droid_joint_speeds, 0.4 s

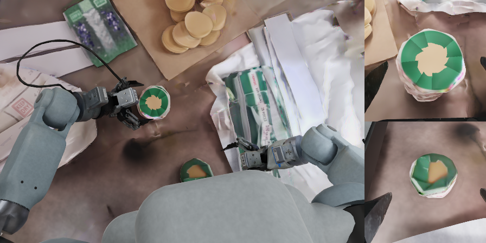R joints -87 44 6 96 -6 14 -49, 151 -110 106, 0 77 -64, 100 1 0, 101. L joints 52 -51 7 -84 -2 7 55, 375 66 144, 6 -71 -70, -100 -8 0, 101. Camera 94 25 1429, 16 -3 -99, -20 -98 0

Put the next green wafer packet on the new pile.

[0.00, 0.00, 0.00, 0.00, 0.00, 0.00, 0.00, 0.00, -0.03, -0.08, 0.04, 0.11, 0.05, -0.04, -0.03, 0.00]
